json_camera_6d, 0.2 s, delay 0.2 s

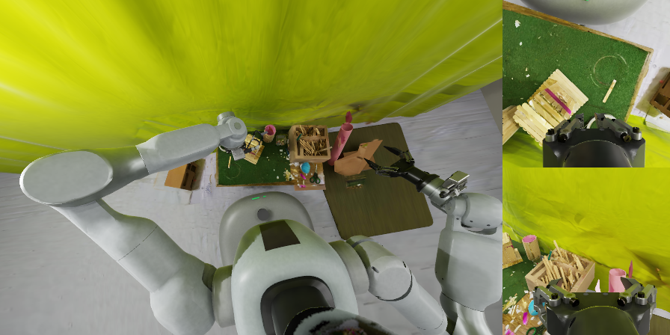R 498 -59 644, -41 -60 68, 86 -50 7, 97. L -72 -84 791, -3 8 100, -94 32 -5, 19. Camera 899, 0 -17 -98
{"right": {"position": [0.498, -0.059, 0.644], "rotation": [-0.299, -0.619, -0.726, 0.861, -0.503, 0.074], "gripper": 0.097}, "left": {"position": [-0.072, -0.084, 0.791], "rotation": [0.327, 0.942, -0.067, -0.944, 0.324, -0.055], "gripper": 0.019}}

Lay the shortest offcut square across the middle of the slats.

{"right": {"position": [0.498, -0.059, 0.644], "rotation": [-0.299, -0.619, -0.726, 0.861, -0.503, 0.074], "gripper": 0.097}, "left": {"position": [-0.116, -0.055, 0.848], "rotation": [-0.092, 0.992, -0.081, -0.996, -0.091, 0.016], "gripper": 0.020}}
